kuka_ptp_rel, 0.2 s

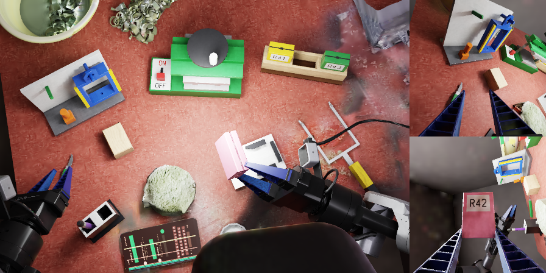R joints -19 -49 70 -79 -25 -65 22, 284 -58 168, 51 83 24, -11 34 -94, 54. L joints 26 58 -11 -111 -52 -5 -39, 338 307 91, 82 -34 -47, -7 -86 50, 42. Camera 133 36 1120, 23 -3 -97, -12 -99 0

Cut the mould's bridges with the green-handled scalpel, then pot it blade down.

R: GRIP(13.3)
L: PTP_REL {A1 2.02, A2 -7.72, A3 5.24, A4 3.98, A5 -2.56, A6 -7.93, A7 15.72}
L: GRIP(39.7)
